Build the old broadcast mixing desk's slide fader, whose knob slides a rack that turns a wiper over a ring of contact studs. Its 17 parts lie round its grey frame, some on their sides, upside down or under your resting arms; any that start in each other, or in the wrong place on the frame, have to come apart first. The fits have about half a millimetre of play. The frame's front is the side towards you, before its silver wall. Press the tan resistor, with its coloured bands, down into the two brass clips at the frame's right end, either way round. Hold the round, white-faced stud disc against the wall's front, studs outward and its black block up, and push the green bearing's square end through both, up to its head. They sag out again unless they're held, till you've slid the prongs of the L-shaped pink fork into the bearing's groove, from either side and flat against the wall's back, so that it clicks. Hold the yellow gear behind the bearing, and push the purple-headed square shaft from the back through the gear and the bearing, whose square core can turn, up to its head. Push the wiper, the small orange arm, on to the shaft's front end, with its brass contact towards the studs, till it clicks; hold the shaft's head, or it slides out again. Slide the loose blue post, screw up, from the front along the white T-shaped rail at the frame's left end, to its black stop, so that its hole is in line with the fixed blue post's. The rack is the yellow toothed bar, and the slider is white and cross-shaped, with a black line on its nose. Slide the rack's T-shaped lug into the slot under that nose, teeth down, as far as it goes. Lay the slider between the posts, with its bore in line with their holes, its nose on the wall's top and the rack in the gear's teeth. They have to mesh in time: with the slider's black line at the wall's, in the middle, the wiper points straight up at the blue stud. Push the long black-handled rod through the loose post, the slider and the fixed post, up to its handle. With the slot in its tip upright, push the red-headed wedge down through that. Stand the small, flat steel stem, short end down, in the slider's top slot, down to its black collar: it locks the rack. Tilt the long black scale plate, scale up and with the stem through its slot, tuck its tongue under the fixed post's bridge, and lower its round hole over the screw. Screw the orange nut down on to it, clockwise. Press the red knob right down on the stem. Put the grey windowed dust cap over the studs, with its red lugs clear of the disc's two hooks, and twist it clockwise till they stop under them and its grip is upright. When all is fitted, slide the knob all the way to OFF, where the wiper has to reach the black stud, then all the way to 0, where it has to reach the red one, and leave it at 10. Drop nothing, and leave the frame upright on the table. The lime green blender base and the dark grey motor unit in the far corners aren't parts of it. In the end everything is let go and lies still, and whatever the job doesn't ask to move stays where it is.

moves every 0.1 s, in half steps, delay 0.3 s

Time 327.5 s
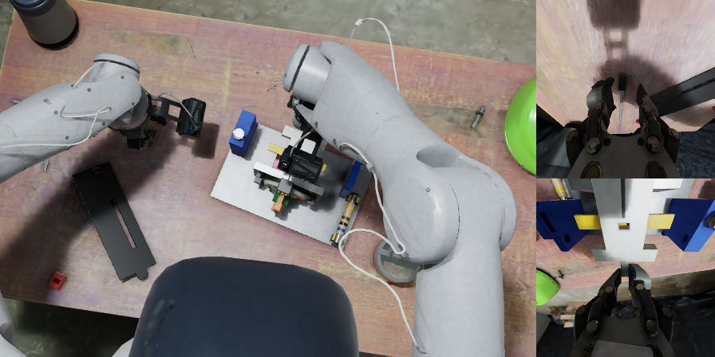C581 R519792326496600494408498538012e548676270 L444815323506600496481498402036e398702278

L495504505503508505500e512488510
L495500505
hold
hold
hold
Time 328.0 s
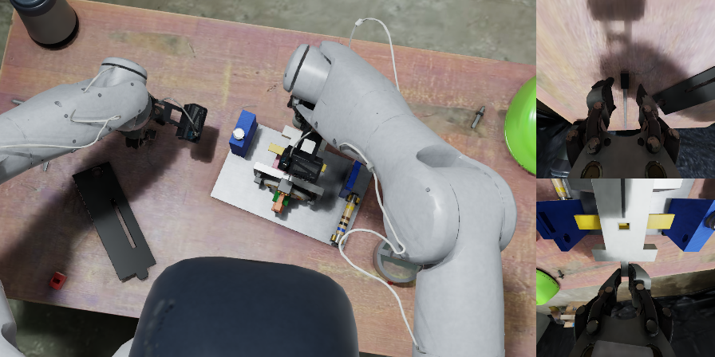C581 R519792326496600494408498538012e548676270 L443816324502600499475499403036e400702279

L500516502
L500528502
L499526496
L499522496
L500522498
L500522498
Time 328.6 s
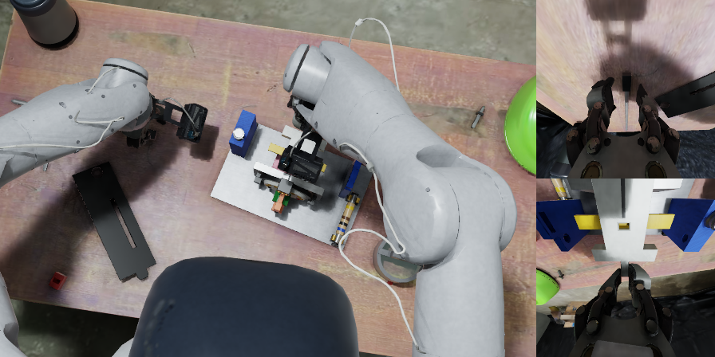C581 R519792326496600494408498538012e548676270 L443820324502600499474500403036e402703279

L500518498
L500512498
L499514496
L499516496e513500506
L499516496e513500506
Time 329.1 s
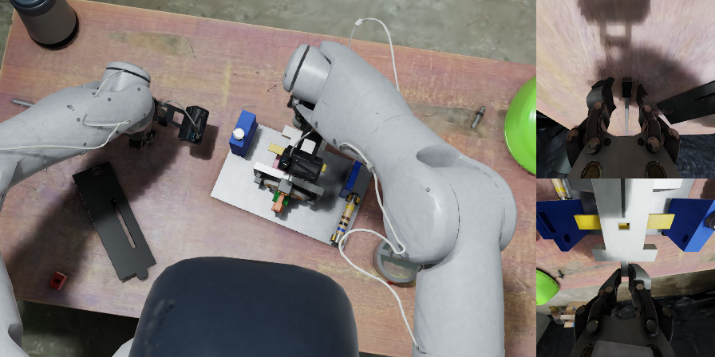C581 R519792326496600494408498538012e548676270 L443823325502600499474500403036e404706279

L496508501
hold
hold
L500502498500500500465
L500502498500500500465
